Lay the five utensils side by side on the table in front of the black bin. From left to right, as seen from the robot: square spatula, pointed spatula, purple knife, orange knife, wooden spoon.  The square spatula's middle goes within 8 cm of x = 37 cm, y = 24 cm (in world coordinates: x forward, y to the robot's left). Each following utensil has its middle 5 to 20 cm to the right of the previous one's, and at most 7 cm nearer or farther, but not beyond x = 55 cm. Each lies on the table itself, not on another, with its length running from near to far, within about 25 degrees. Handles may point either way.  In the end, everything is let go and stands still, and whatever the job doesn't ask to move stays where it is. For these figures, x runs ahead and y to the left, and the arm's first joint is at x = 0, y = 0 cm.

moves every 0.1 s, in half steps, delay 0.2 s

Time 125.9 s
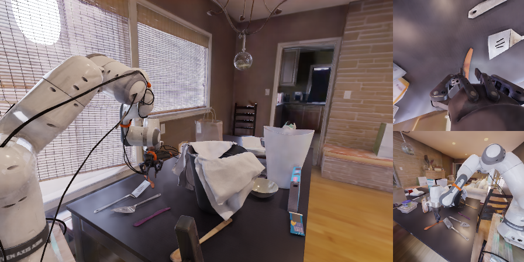C512 R439626500495600507413499451042e437492400

R501530508
R503520508
R503514508
R503508508501502496494
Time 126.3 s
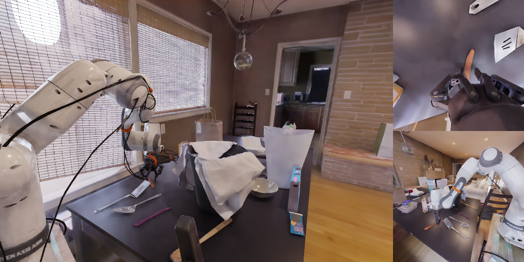C512 R438631501494600506413498452042e438495402

R503504506501502496494
R503504504501502496489
R502508502499502496494
R502510502500504498488
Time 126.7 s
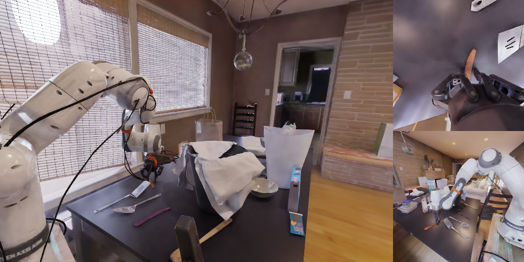C512 R439631501494600507413498451035e438495403

R500512500500504498493
R500512500500504498488
R498514498500504498493
R498514498500504498476
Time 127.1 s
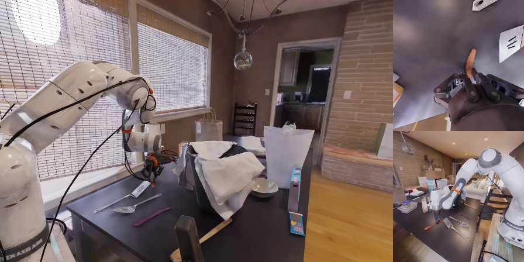C512 R439631502494600508413499451023e438495403

R498514498500504498477
R498502498500502498477
R498492498
R498476498
